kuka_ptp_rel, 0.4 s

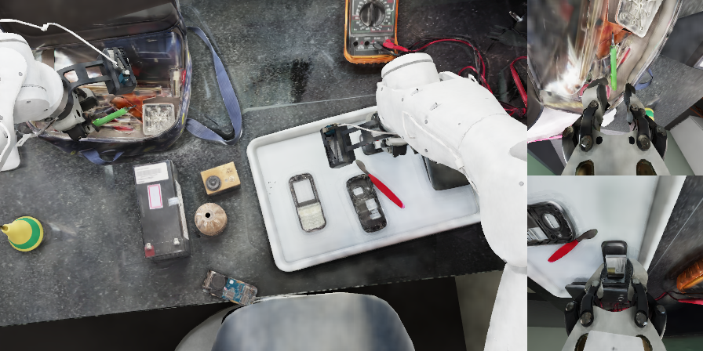R joints 45 -84 -82 -90 -8 -38 8, 445 -225 24, 0 0 -100, 99 15 0, 34. L joints -18 -47 21 -72 1 -48 -62, 512 273 94, 4 -16 -99, -96 -28 1, 25. Camera 192 17 1148, 18 -2 -98, -11 -99 0

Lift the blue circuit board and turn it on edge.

R: PTP_REL {A1 0.09, A2 -0.02, A3 0.05, A4 -0.01, A5 -0.02, A6 0.00, A7 0.06}
R: GRIP(42.4)
L: PTP_REL {A1 -5.94, A2 2.47, A3 0.12, A4 -8.17, A5 -4.95, A6 0.35, A7 -6.26}
L: GRIP(53.5)
